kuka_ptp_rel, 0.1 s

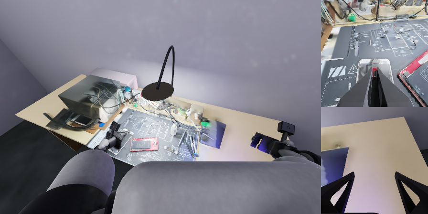R joints 47 21 56 -149 62 65 19, 313 -433 133, 61 -34 -71, -49 -87 -1, 89. L joints 41 31 23 -124 9 16 -41, 425 277 20, 75 -42 -52, -49 -87 0, 10. Torso joints 654. Base. Camera 63 61 633, 69 0 -72, 0 -100 1

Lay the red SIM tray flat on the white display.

R: GRIP(89.0)
L: PTP_REL {A1 0.00, A2 0.00, A3 0.00, A4 0.33, A5 0.00, A6 -0.29, A7 0.00}
L: GRIP(0.0)
